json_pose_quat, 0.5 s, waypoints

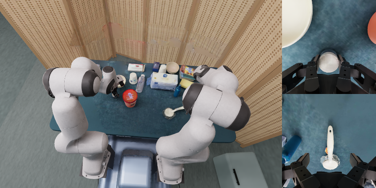R 395 -410 146, -12 32 -94, -93 -36 0, 85. L 458 195 28, -1 0 -100, -77 -64 0, 37. Camera -160 -39 1131, 50 1 -86, 6 -100 2
{"right": {"position": [0.395, -0.410, 0.146], "rotation": [0.099, -0.813, 0.556, 0.142], "gripper": 0.085}, "left": {"position": [0.458, 0.195, 0.028], "rotation": [0.001, 0.907, -0.422, -0.003], "gripper": 0.037}}

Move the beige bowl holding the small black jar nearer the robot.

{"right": {"position": [0.393, -0.410, 0.156], "rotation": [0.098, -0.813, 0.556, 0.144]}, "left": {"position": [0.458, 0.195, 0.027], "gripper": 0.000}}
